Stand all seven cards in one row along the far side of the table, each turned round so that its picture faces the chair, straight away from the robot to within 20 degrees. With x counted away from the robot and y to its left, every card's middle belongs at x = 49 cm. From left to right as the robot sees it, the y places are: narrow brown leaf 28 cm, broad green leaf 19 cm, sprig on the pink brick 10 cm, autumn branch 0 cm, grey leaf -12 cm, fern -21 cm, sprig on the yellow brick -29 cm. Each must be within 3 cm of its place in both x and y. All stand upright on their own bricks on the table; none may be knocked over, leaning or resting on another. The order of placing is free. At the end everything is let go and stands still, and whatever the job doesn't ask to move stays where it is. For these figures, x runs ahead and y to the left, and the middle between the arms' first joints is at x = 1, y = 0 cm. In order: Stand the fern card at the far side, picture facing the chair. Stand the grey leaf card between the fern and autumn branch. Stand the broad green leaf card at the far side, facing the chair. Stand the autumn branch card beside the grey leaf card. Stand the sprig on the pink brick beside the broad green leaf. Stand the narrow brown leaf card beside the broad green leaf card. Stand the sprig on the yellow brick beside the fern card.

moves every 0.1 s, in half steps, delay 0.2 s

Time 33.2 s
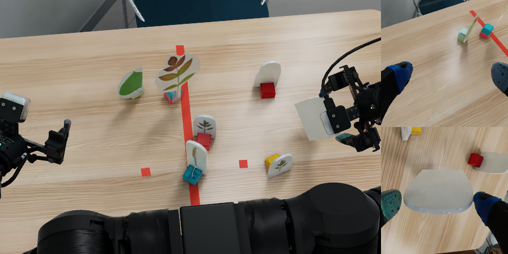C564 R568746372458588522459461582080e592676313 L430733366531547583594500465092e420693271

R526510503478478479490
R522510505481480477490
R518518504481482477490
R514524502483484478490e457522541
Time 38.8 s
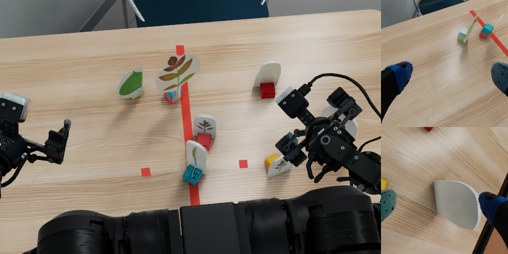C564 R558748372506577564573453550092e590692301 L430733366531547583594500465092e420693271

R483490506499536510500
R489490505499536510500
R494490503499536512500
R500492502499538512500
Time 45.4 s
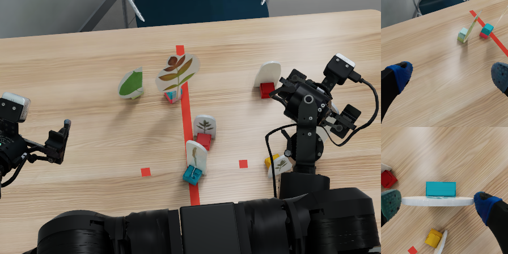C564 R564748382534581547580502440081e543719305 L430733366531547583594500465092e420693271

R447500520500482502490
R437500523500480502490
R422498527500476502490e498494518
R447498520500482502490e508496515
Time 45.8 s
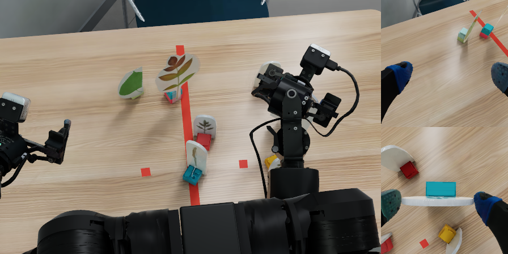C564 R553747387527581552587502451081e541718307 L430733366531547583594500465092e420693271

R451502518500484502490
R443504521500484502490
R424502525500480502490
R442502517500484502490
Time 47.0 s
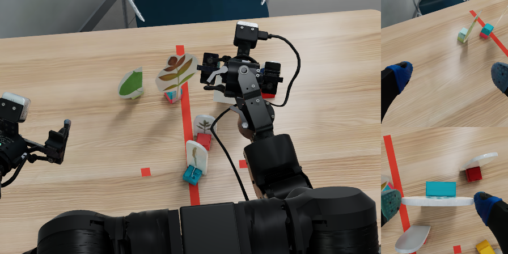C564 R523748401505581558599503487081e537712319 L430733366531547583594501465092e420693271

R502508518500492496490
R499512508
R496514503500496500490
R496518502
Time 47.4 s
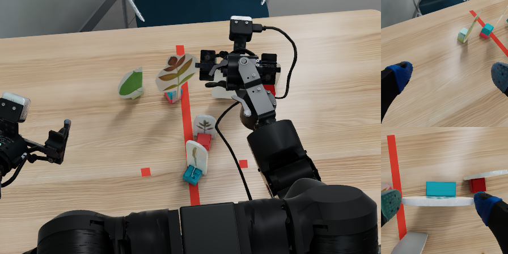C564 R522751405503581559600501495081e540710324 L430733366531547583594501465092e420693271

R496512502e511494509
R496512502e513494510
R501510506
R503510504
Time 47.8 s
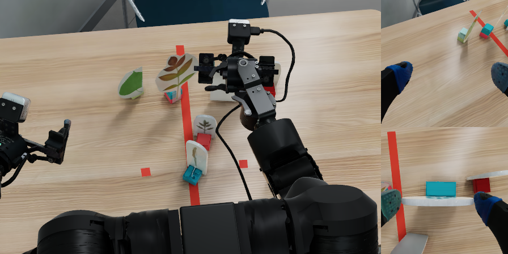C564 R521753406501581559600501497081e540709324 L430733366531547583594501465092e420693271

R498508500
R496502502500498502514
R496502502500498502513
R496500502500498502510
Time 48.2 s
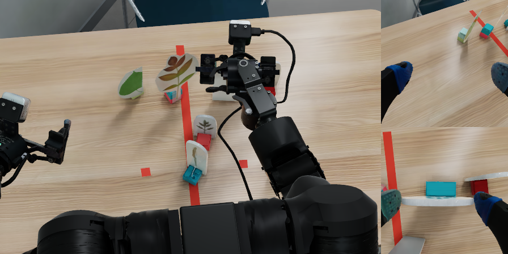C564 R522755406502581559600500496081e541709325 L430733366531547583594501465092e420693271

hold
hold
hold
hold
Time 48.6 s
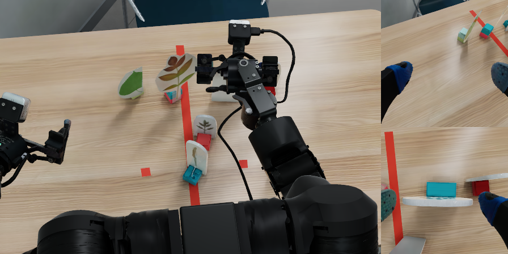C564 R521755406501581559600501497092e541708325 L430733366531547583594501465092e420694271

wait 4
R500474486 L516506514496502502468
R499446474 L531512530493504505468
R500444480 L531510530496506503481
R519456478 L534514534494506503500
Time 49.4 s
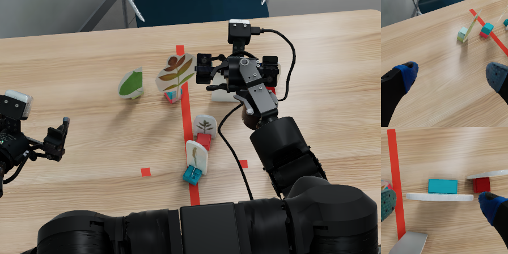C564 R521752405500582558600502498092e542709325 L432734367531549581593501464072e420695273

R538456472502498498500 L539522541491508507500
R543454475 L545518544491508505500
R553468482506498499500 L539516541493508505500
R566482486506496499500 L539516541493508507500
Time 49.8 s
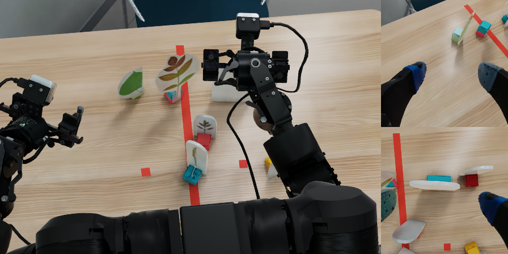C564 R525741400500581559600501499092e549711321 L440737374533554577591502459061e423700281

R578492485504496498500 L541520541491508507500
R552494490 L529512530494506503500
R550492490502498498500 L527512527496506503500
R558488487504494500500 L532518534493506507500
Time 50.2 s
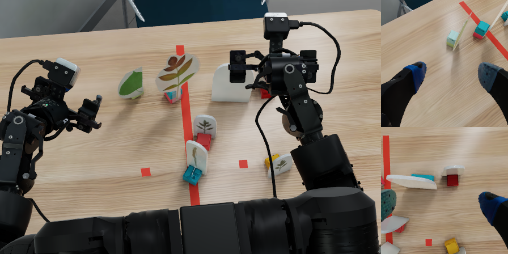C564 R538737398499578562600500501092e558711317 L447740382535559573589504454061e428704291

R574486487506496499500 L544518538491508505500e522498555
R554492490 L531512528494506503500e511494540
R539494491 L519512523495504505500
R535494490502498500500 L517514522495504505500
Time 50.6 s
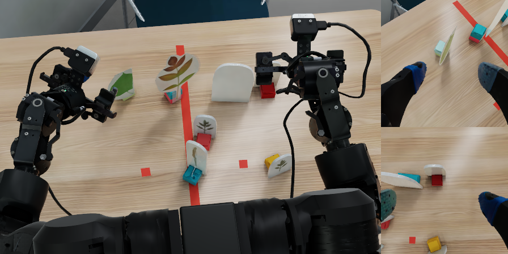C564 R549734397497576564600500504092e565710313 L454743388536564568586505450061e432705300

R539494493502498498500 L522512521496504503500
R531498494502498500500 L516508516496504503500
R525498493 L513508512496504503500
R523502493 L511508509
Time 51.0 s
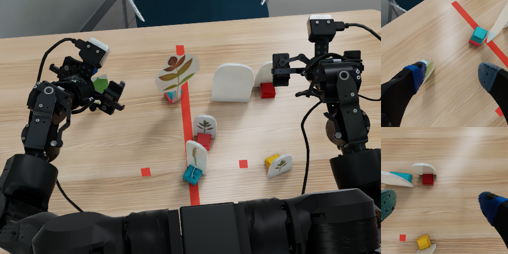C564 R556733396495575566600501506092e569709310 L457745393536566566585506448061e434704305

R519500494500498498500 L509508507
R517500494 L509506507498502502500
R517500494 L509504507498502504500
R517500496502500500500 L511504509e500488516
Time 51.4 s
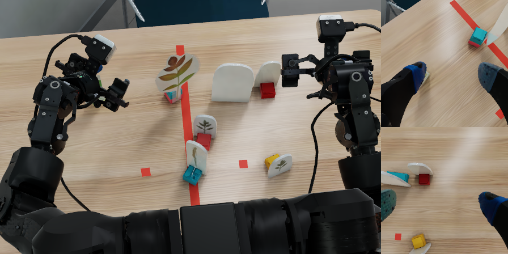C564 R559732395494575566600501508092e571709309 L459746395536568564585506447061e436704308

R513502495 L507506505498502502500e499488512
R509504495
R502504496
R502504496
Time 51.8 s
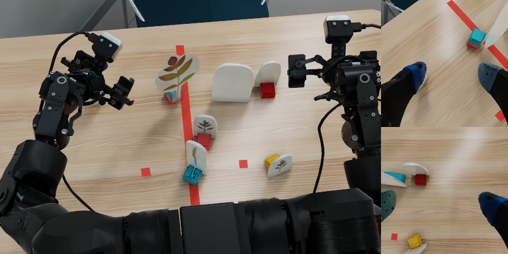C564 R562731395494574567600501508092e572708308 L461747396536569563584506446061e437702310

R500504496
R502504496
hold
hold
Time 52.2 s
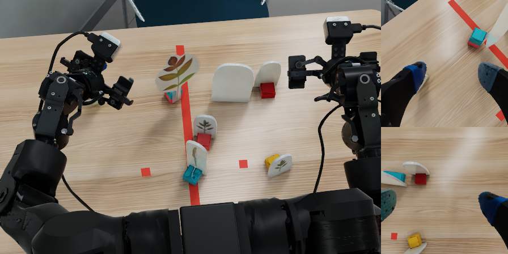C564 R562732394494574567600501508092e572708308 L461747396535569563584506446061e437702310

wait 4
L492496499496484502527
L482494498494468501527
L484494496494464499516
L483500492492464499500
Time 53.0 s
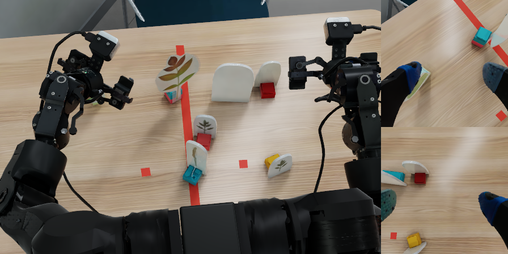C564 R562732394494574567600501508092e572708307 L459747396529571564588506453079e437702310

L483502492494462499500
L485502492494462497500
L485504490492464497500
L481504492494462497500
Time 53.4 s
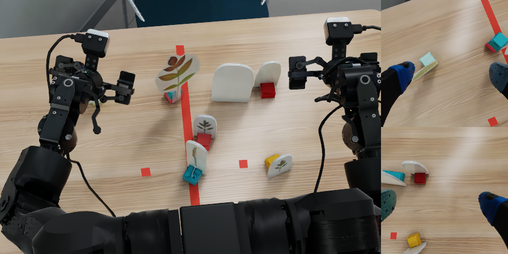C564 R562732394494574567600501508092e572708307 L454746395511574567598505479088e437705308

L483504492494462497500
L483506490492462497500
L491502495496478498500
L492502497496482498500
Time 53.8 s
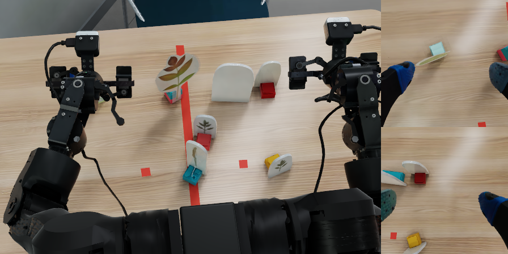C564 R562732394494574567600501508092e572708307 L449747394493577564600503507088e440706308

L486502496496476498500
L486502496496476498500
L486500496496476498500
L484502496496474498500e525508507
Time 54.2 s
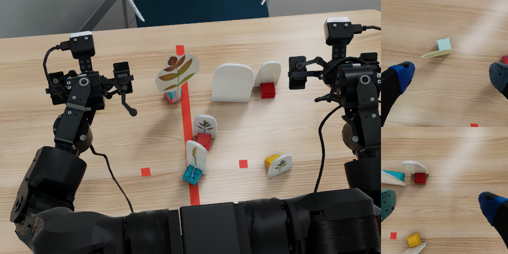C564 R562732394494574567600501508092e572708307 L447748393485579560598502522088e442707309

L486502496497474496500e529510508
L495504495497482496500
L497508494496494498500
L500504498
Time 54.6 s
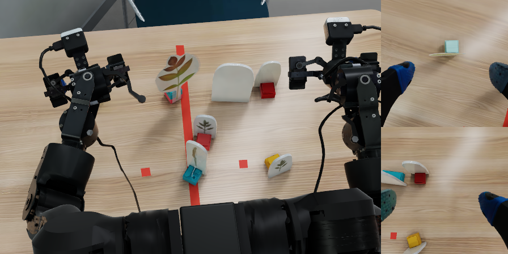C564 R562732394494574567600501508092e572708307 L444747393477580556593501538088e446708311

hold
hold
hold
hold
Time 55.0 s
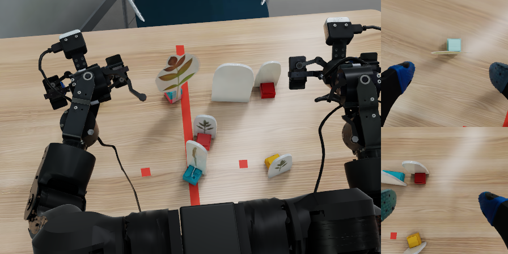C564 R562732394494574567600501508092e572708307 L444748392476580554592501540088e446708311

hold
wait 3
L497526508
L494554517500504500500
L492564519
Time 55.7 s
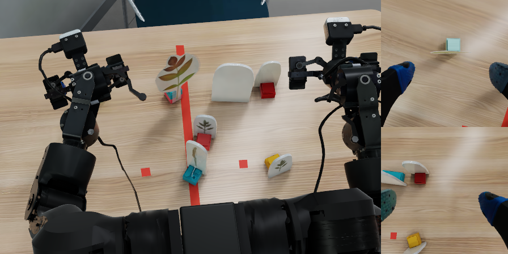C564 R562732394494574567600501508092e572708307 L444749393476580554592501539088e447708311

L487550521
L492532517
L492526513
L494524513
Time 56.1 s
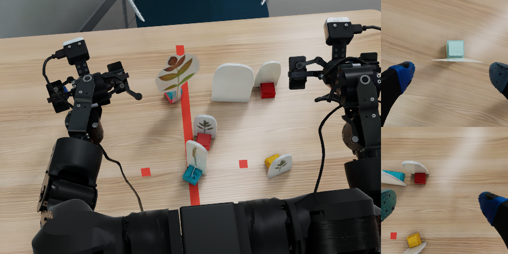C564 R562732394494574567600501508092e572708307 L443760396477581554593501537088e451707315

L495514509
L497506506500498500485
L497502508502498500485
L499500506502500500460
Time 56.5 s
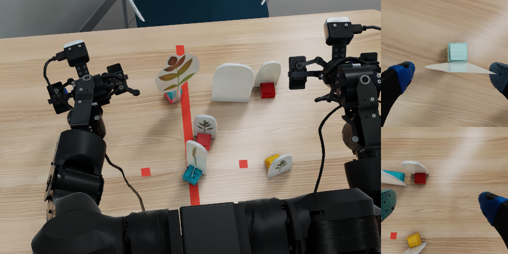C564 R562732394494574567600501508092e572708307 L442764398477581554593502538085e454705318

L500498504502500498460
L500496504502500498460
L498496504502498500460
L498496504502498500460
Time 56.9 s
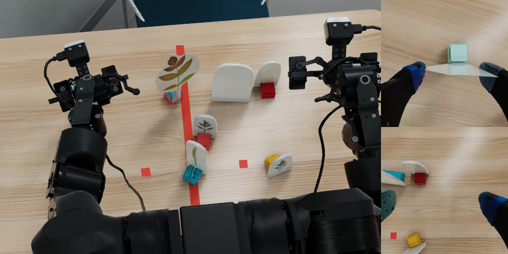C564 R562732394494574567600501508092e572708307 L442765398477581554593502537063e454704319

L498480502
L500464500
L500470502
L502492500
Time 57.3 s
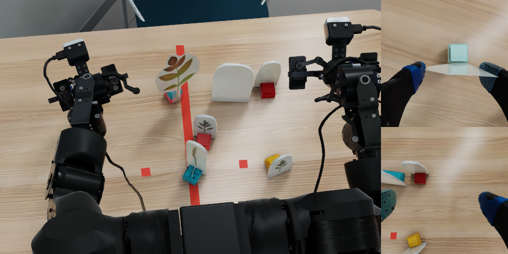C564 R562732394494574567600501508092e572708307 L442762398477581554592501538063e454705319

L500504496
L498504496
L498504496
L498504496
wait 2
